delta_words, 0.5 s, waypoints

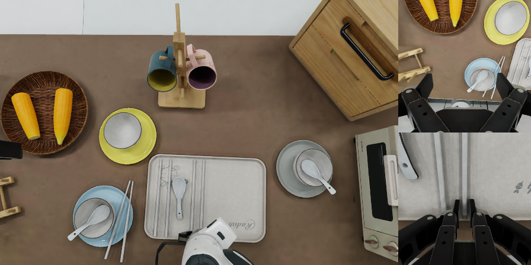R 24 882 -181, 0 100 0, 100 0 -5, 16. L -379 537 36, 0 100 0, 100 0 6, 88. Camera 904, 2 99 15, 100 -2 0

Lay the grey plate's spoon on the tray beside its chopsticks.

R right 19 up 29 away 5 tipaway 0 close 2
